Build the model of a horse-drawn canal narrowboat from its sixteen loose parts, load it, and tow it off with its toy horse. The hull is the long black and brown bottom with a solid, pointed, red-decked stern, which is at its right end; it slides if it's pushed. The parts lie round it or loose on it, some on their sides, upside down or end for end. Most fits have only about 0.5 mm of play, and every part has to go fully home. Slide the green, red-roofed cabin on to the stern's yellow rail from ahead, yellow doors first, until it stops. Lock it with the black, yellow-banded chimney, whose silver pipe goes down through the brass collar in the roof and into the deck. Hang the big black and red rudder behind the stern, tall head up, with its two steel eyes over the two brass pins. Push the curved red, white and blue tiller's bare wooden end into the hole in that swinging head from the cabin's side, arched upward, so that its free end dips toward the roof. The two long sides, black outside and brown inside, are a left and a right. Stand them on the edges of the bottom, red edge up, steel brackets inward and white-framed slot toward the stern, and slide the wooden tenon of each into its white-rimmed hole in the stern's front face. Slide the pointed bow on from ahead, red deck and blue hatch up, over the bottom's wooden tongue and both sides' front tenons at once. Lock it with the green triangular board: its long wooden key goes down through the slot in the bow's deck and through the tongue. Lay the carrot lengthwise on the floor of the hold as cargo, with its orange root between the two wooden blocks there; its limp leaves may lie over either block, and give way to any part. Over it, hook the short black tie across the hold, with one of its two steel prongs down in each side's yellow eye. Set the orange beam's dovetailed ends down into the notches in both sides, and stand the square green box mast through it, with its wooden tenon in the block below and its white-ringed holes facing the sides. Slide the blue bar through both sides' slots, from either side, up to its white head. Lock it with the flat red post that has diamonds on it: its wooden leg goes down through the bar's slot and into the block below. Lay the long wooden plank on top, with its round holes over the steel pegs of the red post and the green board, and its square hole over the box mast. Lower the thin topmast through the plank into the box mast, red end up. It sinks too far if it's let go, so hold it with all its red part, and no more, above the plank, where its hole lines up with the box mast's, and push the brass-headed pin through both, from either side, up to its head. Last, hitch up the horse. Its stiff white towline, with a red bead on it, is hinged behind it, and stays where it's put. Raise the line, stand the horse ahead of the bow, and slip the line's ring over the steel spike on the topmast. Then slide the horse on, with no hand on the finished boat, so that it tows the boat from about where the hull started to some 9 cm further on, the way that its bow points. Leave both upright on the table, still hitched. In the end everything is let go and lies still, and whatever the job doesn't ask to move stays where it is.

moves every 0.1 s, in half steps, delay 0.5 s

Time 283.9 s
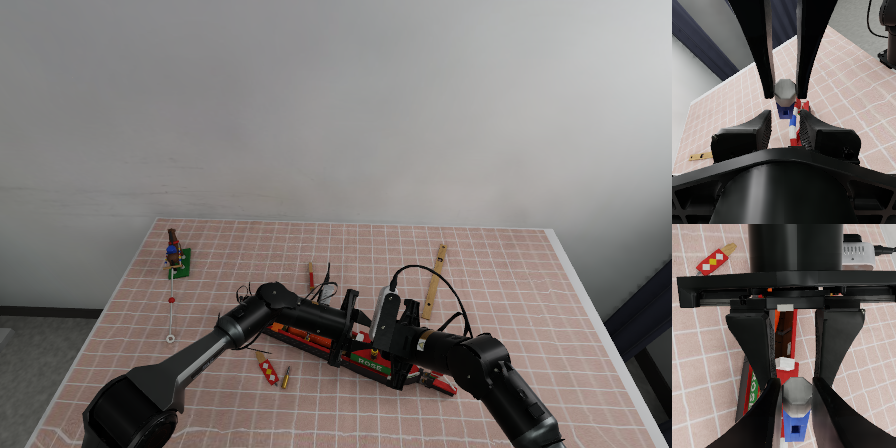C546 R519661329454573551528458586016 L521669334590542492472545415027

R419542520517452441490 L350498549574490542500
R422564510515452437490 L340500546574490548500
R436586495513452433490 L334504536571492555500
R445598485509452431490 L331508528567492559500
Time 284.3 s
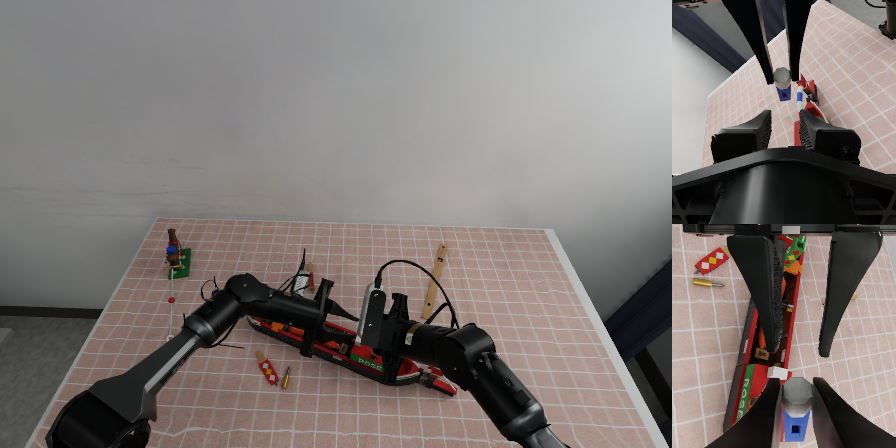C546 R513660332455574550517453586016 L507664338588548501469557424027

R461606474507454432490 L331512516559494563500
R470612467507456432490 L330516508555494565500
R482614463507456430490 L332520494547494570500
R492620460504456428490 L331522484544496572500
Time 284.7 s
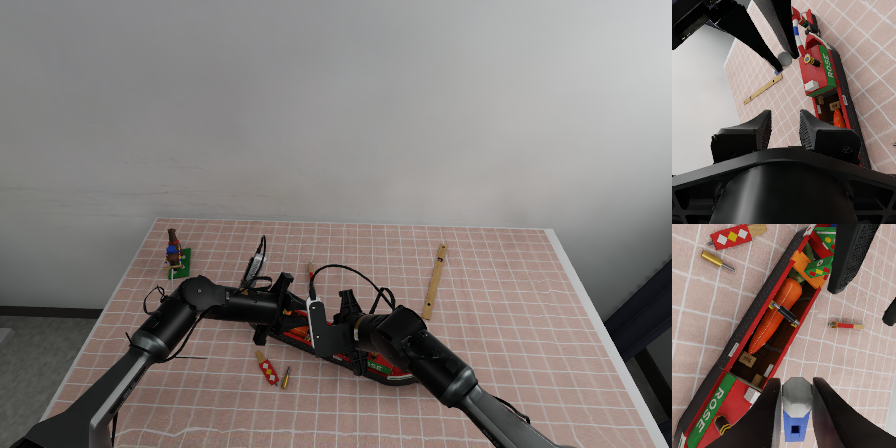C546 R499669335467583545477447581016 L483663344574561527457575450027

R502612462503458432490 L334526472536498576500
R508602466503460436490 L338530462532498579500
R515586473503468446490 L348534453524500577500
R517576479504472452490 L357534447518500575500
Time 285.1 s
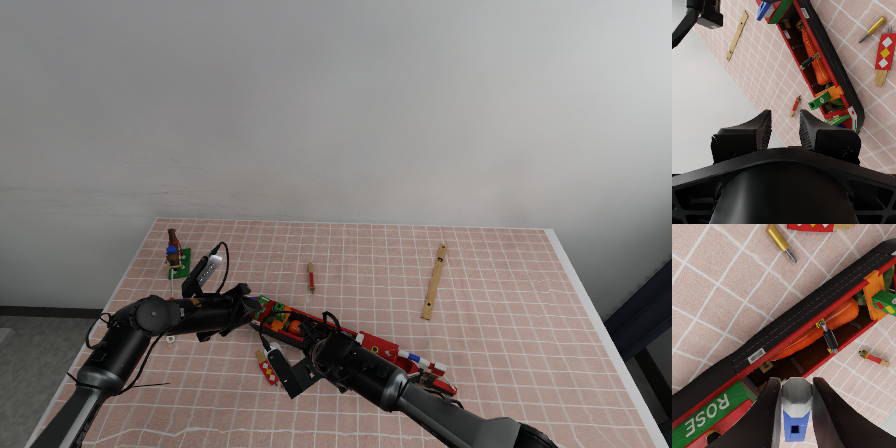C546 R491687331489590542439460568016 L456664346551570550433568472027

R522564499502484468490 L379536446509502568500
R523558517501492482490 L395536445505502562500
R517534519502496492490 L434524465504502540500
R513514515 L465510486503500522500
